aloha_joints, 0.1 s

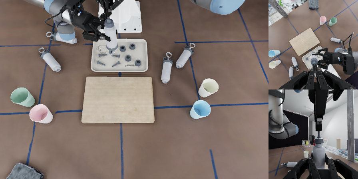R joints 12 -66 87 19 62 8, 379 -29 273, 59 81 1, 81 -59 0, 44. L joints -33 -160 -105 -47 -112 -31, 377 -32 381, 0 -1 -100, -59 -81 0, 6. Camera 861 11 809, -41 6 -91, 6 100 4
[-0.569, -2.789, -1.833, -0.829, -1.950, -0.545, 0.07, 0.212, -1.145, 1.526, 0.331, 1.082, 0.135, 0.50]

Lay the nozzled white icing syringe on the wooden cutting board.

[-0.566, -2.775, -1.816, -0.855, -1.948, -0.546, 0.00, 0.212, -1.145, 1.527, 0.331, 1.082, 0.135, 0.04]
